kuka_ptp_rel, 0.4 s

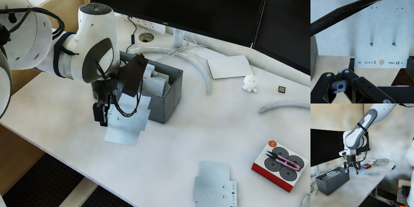R joints -41 -1 45 -139 3 137 -98, 476 33 153, -3 1 -100, -98 -18 3, 79. Camera -72 -336 915, 62 25 -74, 38 -93 0

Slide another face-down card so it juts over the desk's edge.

PTP_REL {A1 3.53, A2 -0.06, A3 2.68, A4 -3.26, A5 0.38, A6 3.62, A7 -2.44}
GRIP(67.3)
